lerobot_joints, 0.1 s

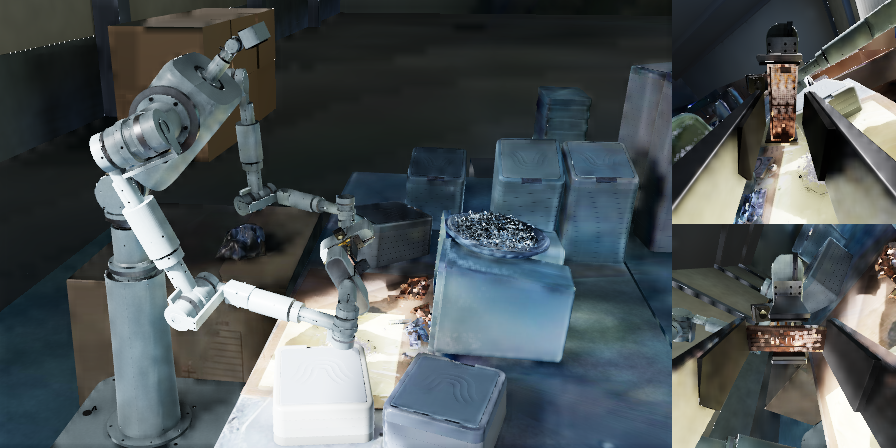R joints 153 -95 -69 -63 73 110 -36, 423 -80 202, -9 100 -3, 48 1 -88, 59. L joints -134 -85 128 -93 -97 47 118, 419 -58 197, 9 -99 5, -86 -10 -49, 29. Camera 570 -1774 921, -10 93 -34, 99 10 0
{"right_j1.pos": 153.5, "right_j2.pos": -95.4, "right_j3.pos": -69.4, "right_j4.pos": -63.3, "right_j5.pos": 73.1, "right_j6.pos": 110.3, "right_j7.pos": -35.9, "right_grip.pos": 67, "left_j1.pos": -134.0, "left_j2.pos": -85.1, "left_j3.pos": 127.5, "left_j4.pos": -93.4, "left_j5.pos": -96.7, "left_j6.pos": 47.0, "left_j7.pos": 117.5, "left_grip.pos": 33}

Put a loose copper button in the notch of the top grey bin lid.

{"right_j1.pos": 154.6, "right_j2.pos": -92.9, "right_j3.pos": -69.2, "right_j4.pos": -63.4, "right_j5.pos": 73.2, "right_j6.pos": 112.7, "right_j7.pos": -36.0, "right_grip.pos": 55, "left_j1.pos": -132.2, "left_j2.pos": -82.5, "left_j3.pos": 125.4, "left_j4.pos": -96.0, "left_j5.pos": -97.8, "left_j6.pos": 49.0, "left_j7.pos": 117.7, "left_grip.pos": 35}
